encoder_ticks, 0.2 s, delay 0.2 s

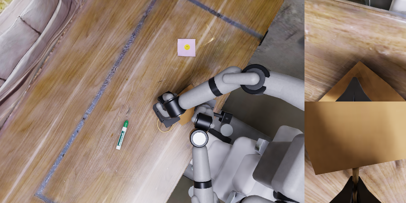R joints -67 -1 -92 -57 -111 -49 11, 441 43 30, 6 13 -99, -88 47 1, 3. L joints -10 29 -49 -121 -65 -24 -82, 319 -74 23, 4 -27 -96, -18 95 -27, 0. Camera 435 149 1375, 6 -10 -99, -87 -50 0
1280,2034,1004,1399,785,1487,2171,3,1935,2378,1492,672,1305,1771,1109,0

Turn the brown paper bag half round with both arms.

1264,2030,963,1369,721,1525,2230,0,1902,2357,1461,701,1308,1809,1107,0
